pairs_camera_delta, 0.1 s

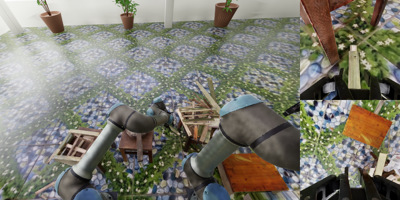R 759 72 755, -5 56 83, -93 28 -25, 25. L 202 257 1293, 44 83 33, -67 55 -50, 51. Camera 1150, -3 -68 -73

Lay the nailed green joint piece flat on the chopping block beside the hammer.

R: position x=+0 y=+0 z=+0 rotation rx=+0.0 ry=+0.1 rz=+0.0 grip=+1 | L: position x=+5 y=+10 z=+2 rotation rx=-0.2 ry=+0.0 rz=-0.1 grip=-1
